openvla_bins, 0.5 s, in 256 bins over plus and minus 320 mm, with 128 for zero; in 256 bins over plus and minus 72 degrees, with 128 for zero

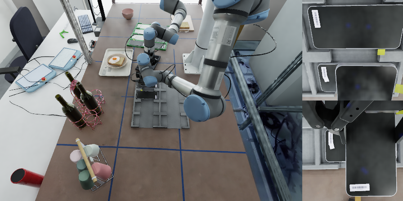R -12 -269 1284, 1 57 82, -100 -4 3, 12. L -37 -170 1232, 2 25 97, -100 -4 3, 76. Camera 995, -1 -58 -82

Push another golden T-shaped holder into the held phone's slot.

128 131 126 128 128 128 32 128 128 128 128 128 128 105
